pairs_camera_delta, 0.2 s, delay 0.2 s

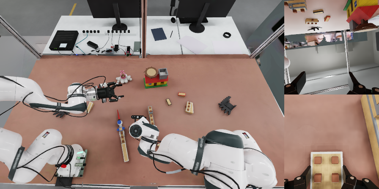R -31 270 1018, 0 19 98, 100 1 0, 64. L -136 -29 873, 98 -15 16, -19 -92 33, 83. Camera 1046, -1 -44 -90

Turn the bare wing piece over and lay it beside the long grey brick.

R: position x=+1 y=+0 z=+2 rotation rx=+0.2 ry=+0.1 rz=+0.0 grip=-34 | L: position x=+0 y=+0 z=+0 rotation rx=-0.1 ry=+0.2 rz=-0.1 grip=+1
